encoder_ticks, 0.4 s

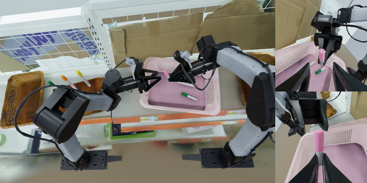R joints 11 110 78 -55 -64 -61, 323 -94 138, -15 89 -43, 92 -4 -40, 12. L joints -32 110 43 68 44 -29, 326 -28 161, 25 -97 0, -84 -21 49, 43. Camera 10 11 760, 38 6 -92, -2 -100 -7
2170,3302,2934,1425,1317,1359,12,1687,3304,2533,2819,2550,1714,43

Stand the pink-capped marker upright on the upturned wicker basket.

2170,3302,2935,1428,1316,1361,0,1666,3320,2570,2797,2529,1711,44
